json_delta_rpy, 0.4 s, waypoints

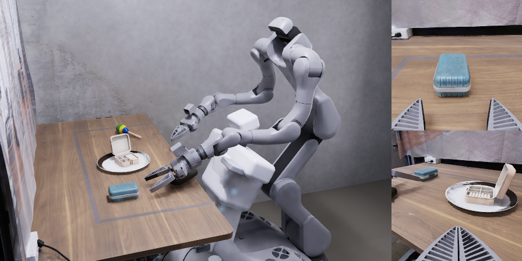R 506 -194 73, 80 48 -36, 51 -86 0, 0. L 726 195 40, 90 -4 -43, -4 -100 1, 97. Camera 1062 1688 834, -32 -88 -34, -94 34 0

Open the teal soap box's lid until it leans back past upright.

{"right": {"rotation": {"roll": 0.0, "pitch": 0.1, "yaw": 0.0}}, "left": {"position": {"x": 60.2, "y": 6.1, "z": -23.2}, "rotation": {"roll": 0.4, "pitch": -0.3, "yaw": 0.4}, "grip": 0.82}}
